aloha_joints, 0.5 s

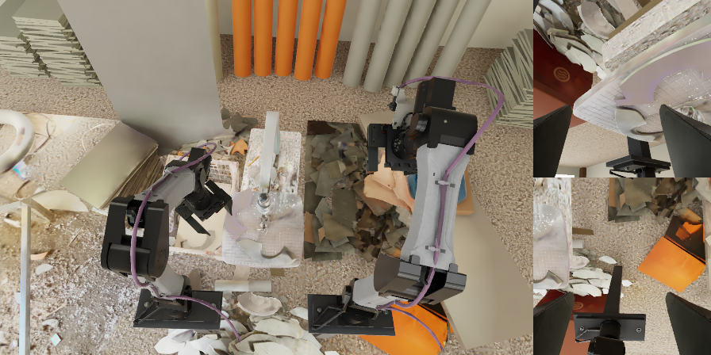R joints -11 86 109 -88 -6 -10, 274 -271 814, 43 2 -90, 0 -100 -2, 87. L joints -7 92 53 -50 7 -54, 234 152 554, 1 -12 -99, 73 -67 9, 84. Camera -123 7 1436, 50 0 -86, 3 -100 1
[-0.120, 1.606, 0.932, -0.878, 0.122, -0.945, 0.96, -0.195, 1.505, 1.909, -1.535, -0.107, -0.171, 1.00]

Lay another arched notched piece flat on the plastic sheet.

[-0.348, 1.579, 1.004, -0.977, 0.020, -1.356, 0.97, -0.195, 1.505, 1.909, -1.535, -0.107, -0.171, 1.00]
